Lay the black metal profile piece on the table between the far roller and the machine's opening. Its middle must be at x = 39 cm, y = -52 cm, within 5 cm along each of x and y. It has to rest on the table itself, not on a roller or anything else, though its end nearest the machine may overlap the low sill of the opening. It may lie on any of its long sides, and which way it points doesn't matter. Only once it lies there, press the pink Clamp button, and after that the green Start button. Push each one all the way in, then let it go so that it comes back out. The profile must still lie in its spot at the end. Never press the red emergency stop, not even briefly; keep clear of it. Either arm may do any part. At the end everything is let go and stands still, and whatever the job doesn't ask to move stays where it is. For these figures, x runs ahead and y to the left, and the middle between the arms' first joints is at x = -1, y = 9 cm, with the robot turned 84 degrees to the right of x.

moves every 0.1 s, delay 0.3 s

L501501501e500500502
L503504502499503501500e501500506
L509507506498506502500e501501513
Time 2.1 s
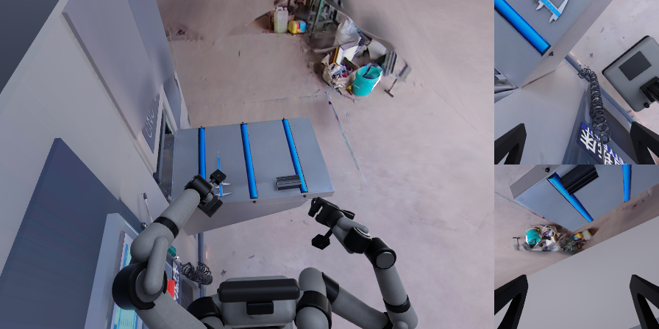C555 R561707351495564577411462526090e602733260 L456725364499597525576517438089e442645278

L517510510497510502500e502502520
L523515512496513502500e503504527
L528518516496515502500e503506532
L535521517496517501500e503509537
L541525517496519500500e503513541
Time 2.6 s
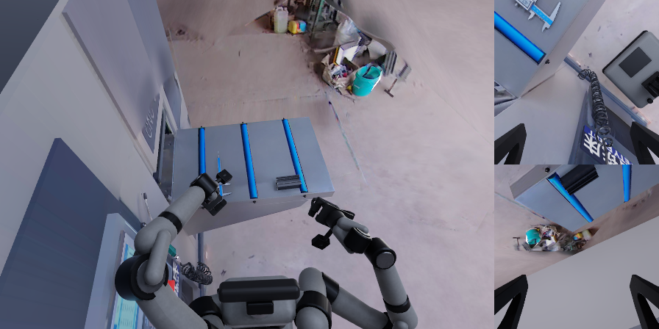C555 R561707351495564577411462526090e602733260 L461727367500597523569516430089e442646283

L546527516495521498500e503518544
L552528516495522497500e503523546
L557528515496522495500e503528547
L561528512496522493500e504533547
L563526510496521491500e504539545
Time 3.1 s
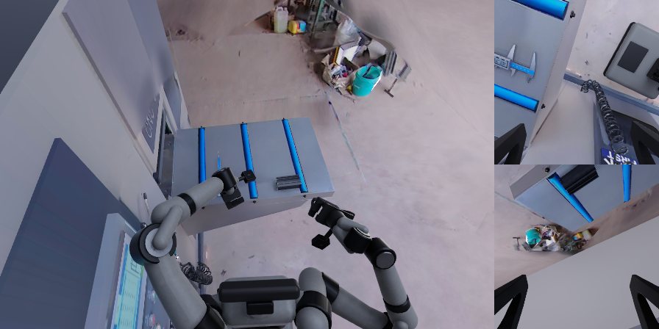C555 R561707351495564577411462526090e602733260 L482737377509598517542512410089e443652302

L564522510497520490500e504544543
L562519510498518488500e505548539
L558516510498516486500e505551535
L552512512499513486500e505555530
L545509516499509486500e506557525
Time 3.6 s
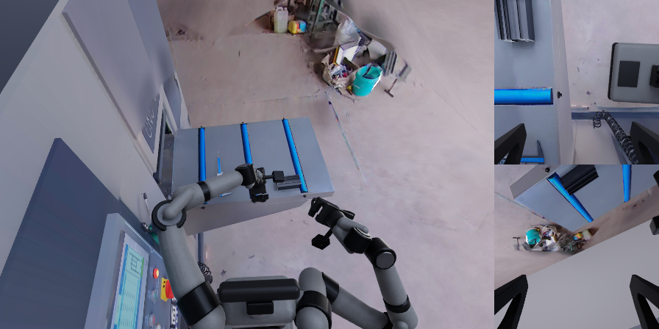C555 R561707351495564577411462526090e602733260 L514746386529595508506507400089e443670324

L539509517499506485500e507557520
L529511520498503486500e508557514
L519512522498500487500e508557509
L511514524498498488500e508555505
L504519523497496490500e509551501
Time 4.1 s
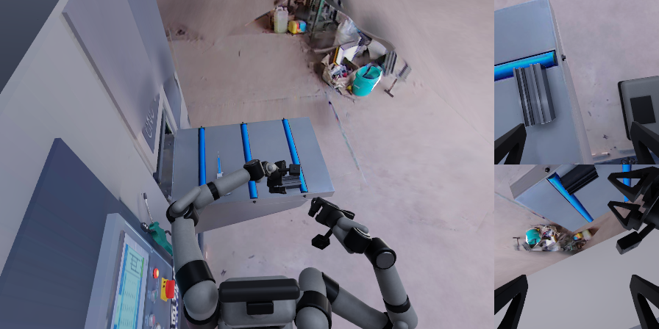C555 R561707351495564577411462526090e602733260 L537748397554584503490510401089e445697337

L498524522496495492500e510547497
L493526520495494493500e510543495
L490528517495494494500e509539493
L489529514495494495500e508533492
L489528509495494496500e508528492
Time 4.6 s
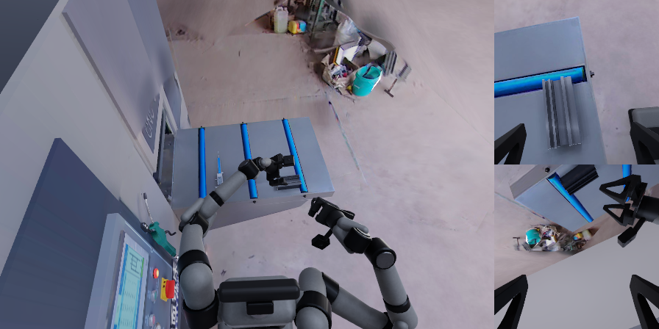C555 R561707351495564577411462526090e602733260 L538754411569573506499510401089e449722339

L491523506495495498500e507522493
L494517504496497499500e506515495
L498509501e505508497
L501503500e502503499
L502499500
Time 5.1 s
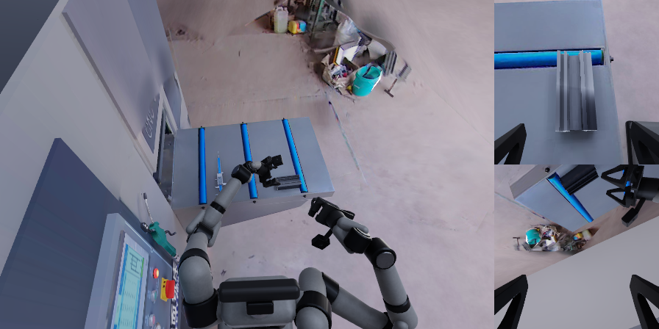C555 R561707351495564577411462526090e602733260 L532767418573568509510503401089e452737335

L502499499
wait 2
L505504500
L509509501
L516519502499500499500
L521527503499499498500
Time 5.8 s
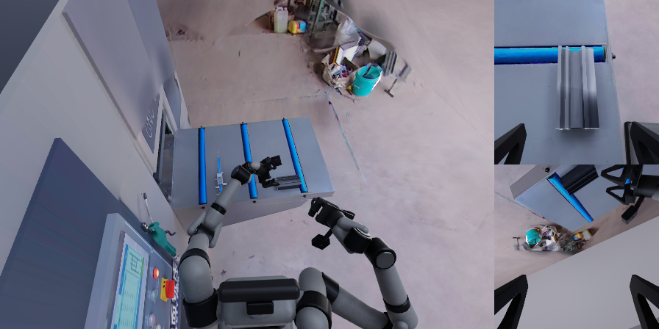C555 R561707351495564577411462526090e602733260 L531769418573568509511501401089e454739335

L520528502
L517524502
L513518503
L511514502
L507509502
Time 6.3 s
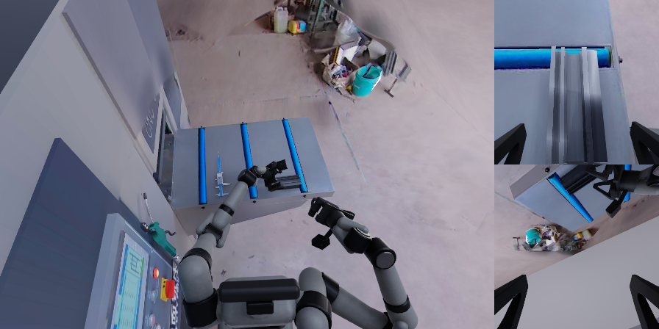C555 R561707351495564577411462526090e602733260 L539780419574567507510499401089e461740335

L503506502
L501503502501499500460
L500501502501499500460
L499501501501499500460
L499500502501499500460
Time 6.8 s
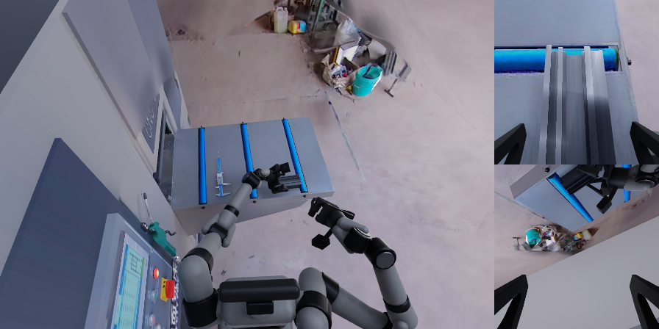C555 R561707351495564577411462526090e602733260 L543785419574567507510499401089e466739336

L499502501500499500460
L499502501500499500460
L500501501501499500460
hold
L499502500
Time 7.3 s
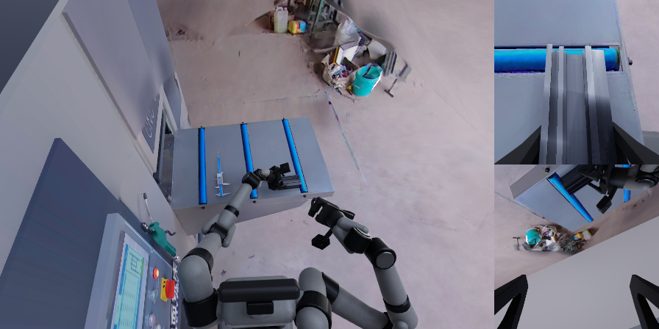C555 R561707351495564577411462526090e602733260 L543785420574566508511500401052e466739336

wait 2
L499495500
L499488500
L486478506500494500490
L476470510500489500490
L462472516501482500490
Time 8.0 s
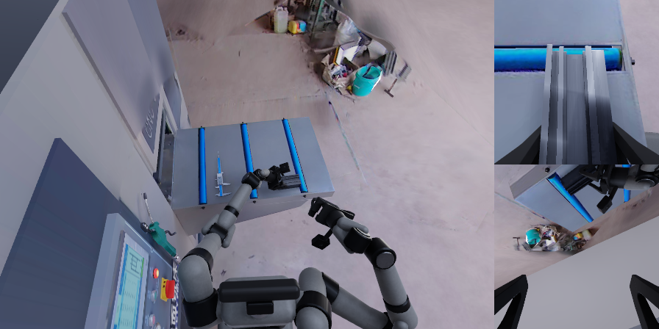C555 R561707351495564577411462526090e602733260 L543785420574566509512500401052e466740336

L453480517500478500490
L449487516500477499490
L448488517500477499490
L451489514500478499490
L452489513500478499490
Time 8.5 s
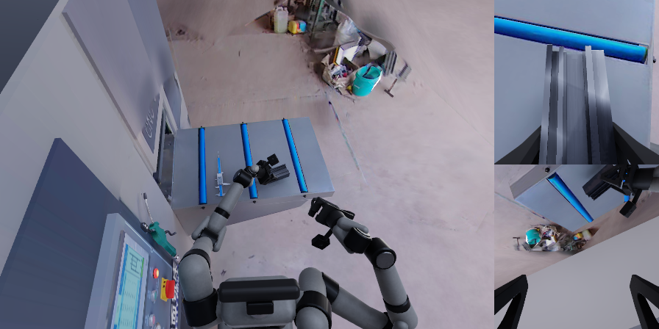C555 R561707351495564577411462526090e602733260 L525775426568567530540500408052e456745332

L452489513500478499490
L451490512501477499490
L451492511501477499490
L452492510501477499490
L452493509501477499490
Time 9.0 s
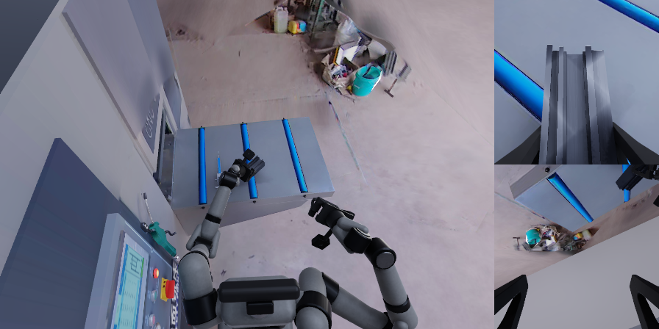C555 R561707351495564577411462526090e602733260 L497772433549567555575500433052e452752327

L452492508501477499490
L452493507501477499490
L452494506501477499490
L452495504501478499490
L452496504501478500490
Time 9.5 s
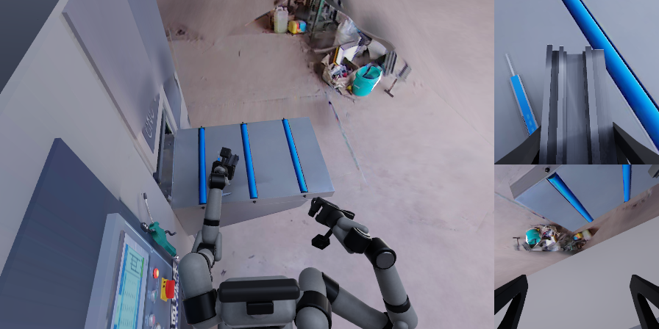C555 R561707351495564577411462526090e602733260 L473771436524568570594500467052e455757324

L451498503501477500490
L452499503501477499490
L453502502501478499490
L453500502502478500490
L455503502502479500490
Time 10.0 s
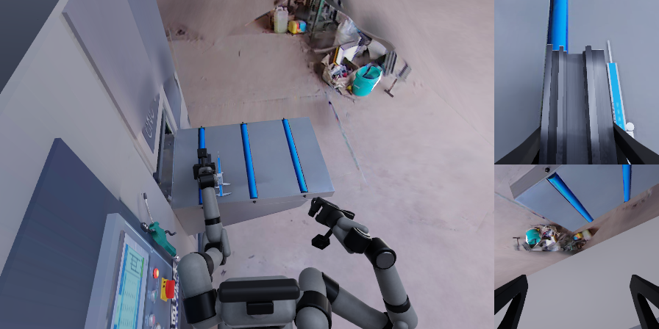C555 R561707351495564577411462526090e602733260 L441772436489568573599501515052e465756326

L457507502502479499490
L472511503502486499490
L487512505502493499490
L500507507
L501501505
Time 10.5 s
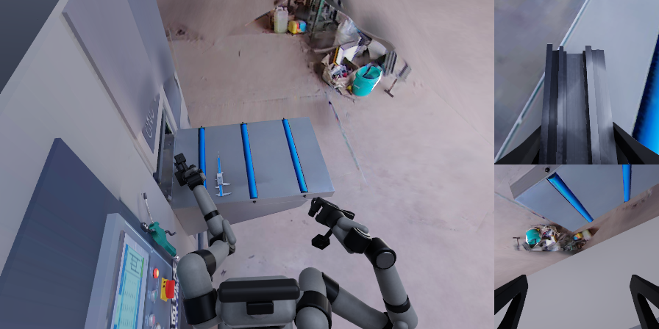C555 R561707351495564577411462526090e602733260 L414780432460568562585501553052e471749331

L501496505
L501495504e505495502
L500494504e505495502
L503493506
L503492506
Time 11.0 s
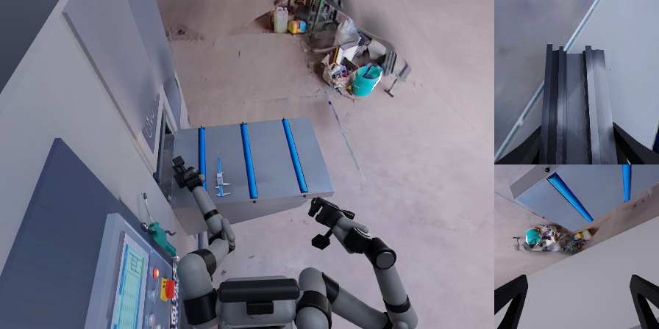C555 R561707351495564577411462526090e602733260 L413784433458568560582501557052e471748332

L503493505
L503495504
L502497503
L500497502
hold
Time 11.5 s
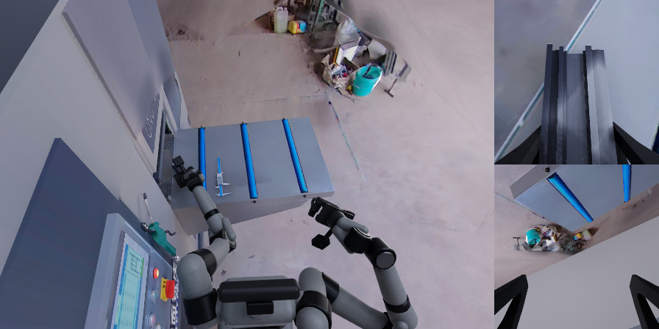C555 R561707351495564577411462526090e602733260 L413784433458568561583500556052e472747332

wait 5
L500503499
L500506499
L500507500
L500508500
L501507500
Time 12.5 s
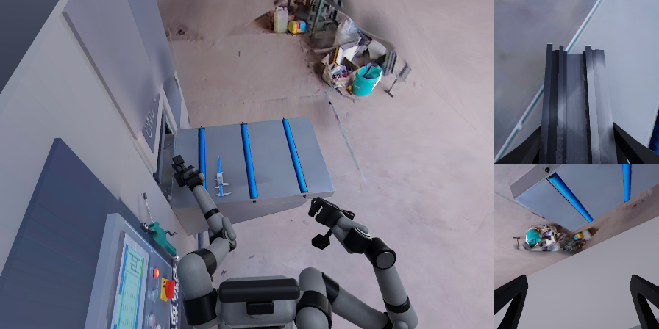C555 R561707351495564577411462526090e602733260 L413783434459567562583500556052e472746333

L500505500
L499505499
L499505499
L499505499e504497501
L500500500
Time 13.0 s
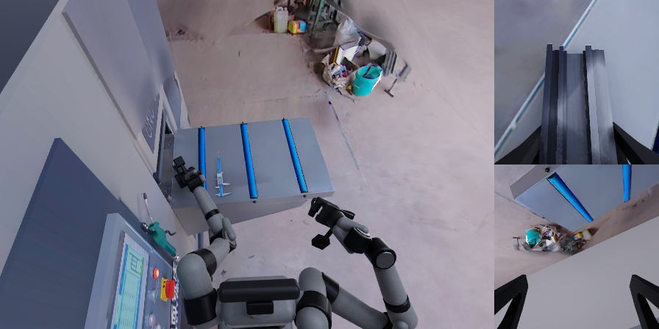C555 R561707351495564577411462526090e602733260 L413786434459567562583500556052e472747332

L500500500500500500490
hold
hold
hold
R500501501501498502460 L501500500500500500538
